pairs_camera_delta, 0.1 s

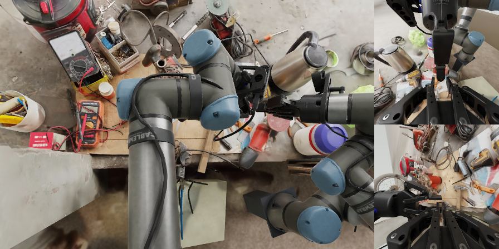R 219 -50 658, -78 -7 63, 58 32 75, 9. L 197 -54 667, 57 33 75, -27 94 -21, 34. Camera 908, 14 -18 -97

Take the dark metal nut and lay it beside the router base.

R: position x=+0 y=+0 z=+0 grip=-9 | L: position x=-18 y=-4 z=-19 rotation rx=+0.1 ry=+0.0 rz=+0.0 grip=+1
